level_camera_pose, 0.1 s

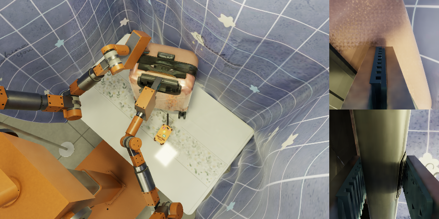R -24 1018 426, 43 6 90, 2 -100 6, 25. L -80 1024 577, 39 81 44, 54 -59 60, 0. Camera 1439, 0 96 29, 100 0 0
R494754357543506590502400506025 L480756394539581544554441560000

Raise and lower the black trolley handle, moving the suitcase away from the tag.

R494756356543507590502400507012 L480757394539582543555442561000
